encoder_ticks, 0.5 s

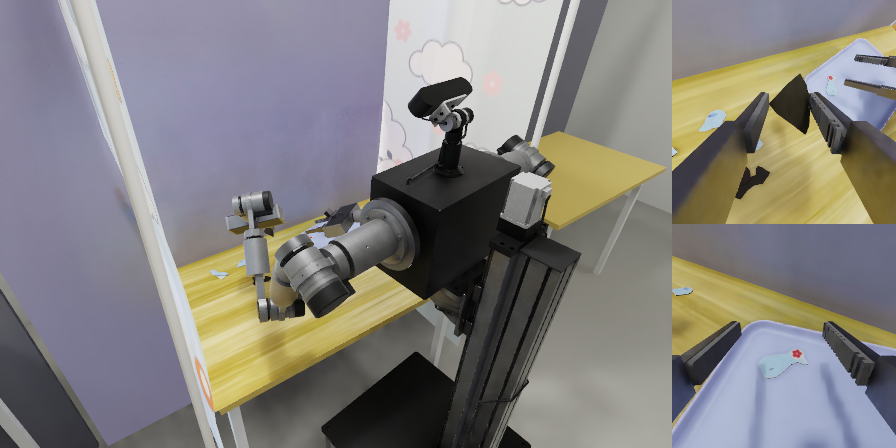R joints 112 -110 -89 -74 11 40 -34, 565 -51 73, 80 39 -47, 43 -90 -1, 68. L joints -117 -96 114 -106 -19 91 -5, 554 150 159, 47 -50 -72, -54 -81 21, 33. Camera -445 691 940, 63 -53 -56, -65 -76 0
3322,797,1033,1208,2175,2501,1663,68,719,951,3340,842,1829,3079,1996,33

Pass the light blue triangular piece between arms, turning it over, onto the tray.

3322,797,1033,1208,2175,2501,1663,68,705,1014,3391,763,1631,2934,2075,29
